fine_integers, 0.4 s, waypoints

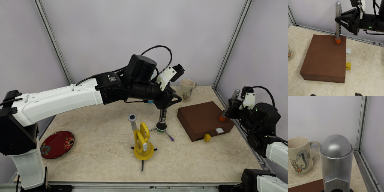R 324 -420 216, 99 -6 -9, -6 -100 0, 21. L 223 -109 332, 32 -85 -42, -94 -35 0, 35. Camera -170 7 659, 77 0 -64, 0 -100 0
32355,-41994,21648,22911,-670,20876,2145,22320,-10934,33202,18364,-12749,11703,3516

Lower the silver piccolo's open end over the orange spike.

32394,-41997,21604,22907,-670,20879,5574,22301,-10947,33180,18428,-12794,11603,3592
